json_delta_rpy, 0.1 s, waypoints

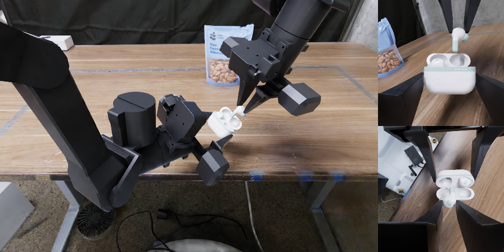R 327 -82 133, 3 33 -94, 83 52 21, 14. L 325 -32 82, 60 -79 -14, -80 -56 -24, 57. Camera -18 17 376, 76 2 -65, 1 -100 -2

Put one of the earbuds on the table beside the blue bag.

{"right": {"position": {"x": 16.1, "y": -12.4, "z": 6.4}, "rotation": {"roll": 0.0, "pitch": -0.2, "yaw": -7.1}, "grip": 0.14}, "left": {"position": {"x": 0.1, "y": -0.1, "z": 0.3}, "rotation": {"roll": 0.1, "pitch": 0.2, "yaw": 0.1}, "grip": 0.19}}
